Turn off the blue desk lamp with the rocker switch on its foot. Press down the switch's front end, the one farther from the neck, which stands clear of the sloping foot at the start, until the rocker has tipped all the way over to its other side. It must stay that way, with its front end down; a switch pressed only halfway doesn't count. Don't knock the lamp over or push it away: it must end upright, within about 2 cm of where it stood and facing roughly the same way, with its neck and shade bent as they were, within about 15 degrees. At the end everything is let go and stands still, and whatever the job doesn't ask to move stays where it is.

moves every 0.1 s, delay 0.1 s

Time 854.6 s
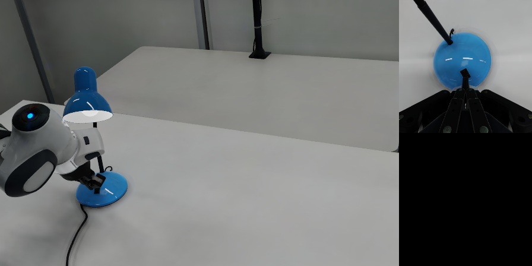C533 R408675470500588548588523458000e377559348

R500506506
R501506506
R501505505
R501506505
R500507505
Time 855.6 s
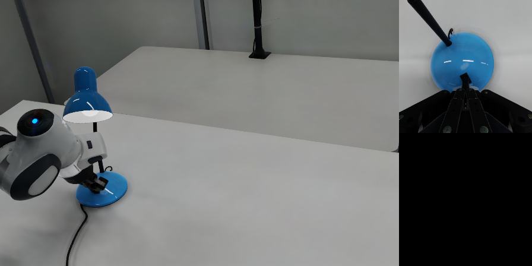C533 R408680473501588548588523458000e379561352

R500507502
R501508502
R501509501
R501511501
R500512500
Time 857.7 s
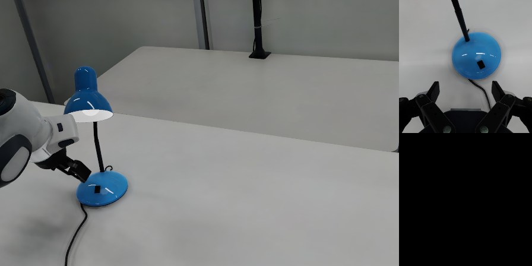C533 R399662468501586550588523458089e370556336

R498501488
R498500489
R498499489
R498499489
R498499489
R498499489
R498499489
R498498490
R499497492
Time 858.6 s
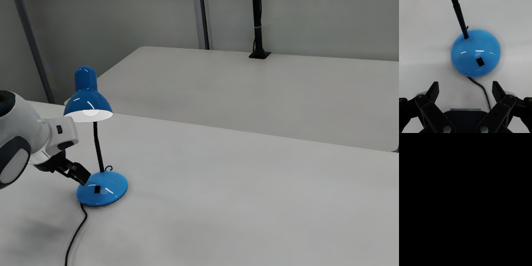C533 R398663466501587549588523458090e370556335

R500498495
R500499497
R501500498
hold
hold
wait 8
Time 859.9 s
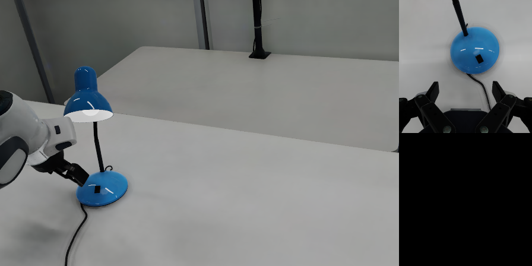C533 R398663464501587549588522458090e369556333

hold
hold
hold
hold
hold
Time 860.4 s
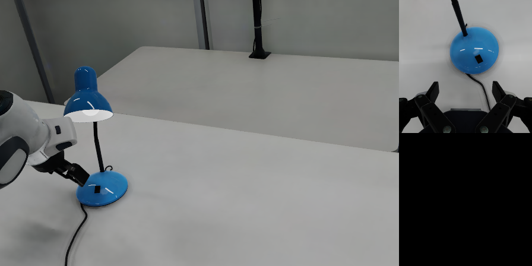C533 R398663464501587549588522457090e369556333

done
